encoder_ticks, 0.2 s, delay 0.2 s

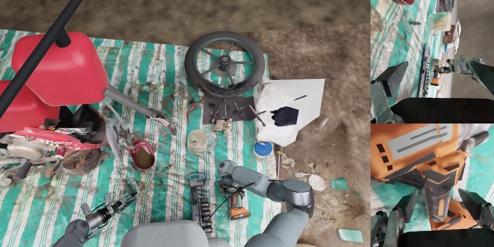R joints -18 50 -63 72 139 -35 65, 304 -303 28, -29 -20 -94, -14 -96 25, 73. L joints 75 -34 6 -79 -103 25 40, 333 203 174, 50 -80 -32, 12 -30 95, 101. Camera 58 -44 1485, 44 -2 -90, -8 -100 -2
1845,2622,1331,2863,3633,1655,2784,73,2899,1666,2117,1148,872,2331,2508,101

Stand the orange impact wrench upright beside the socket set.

1853,2630,1320,2855,3639,1660,2783,0,2899,1666,2117,1148,872,2331,2508,101
